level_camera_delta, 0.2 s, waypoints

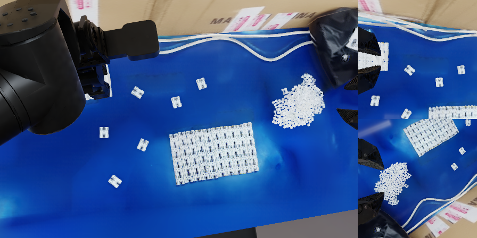R 449 710 145, -32 94 14, 39 0 92, 44. L 6 787 183, 25 97 5, 18 0 -98, 19. Camera 851, 18 97 14, 98 -19 0

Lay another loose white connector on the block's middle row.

R500500500500500500501 L482512502500500500493
